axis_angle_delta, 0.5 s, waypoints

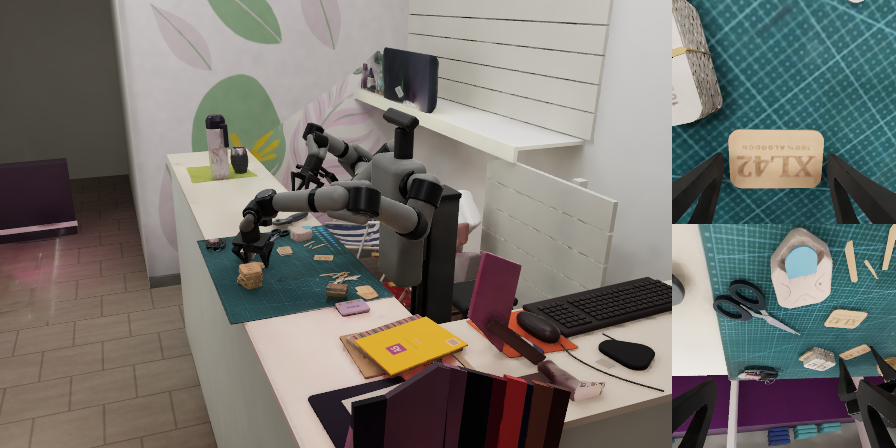R 256 -214 150, 47 17 -87, -16 98 10, 89. L 463 -11 16, -17 -20 -97, -77 64 0, 66. Camera 836 1696 771, -33 -88 -34, -94 35 0

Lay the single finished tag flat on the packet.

right position: 0.1 0.0 0.0; rotation: 0.79 0.60 0.14 0.3; gripper: 9.0
left position: -5.0 0.8 3.0; rotation: 0.70 -0.36 0.62 5.7; gripper: 6.6
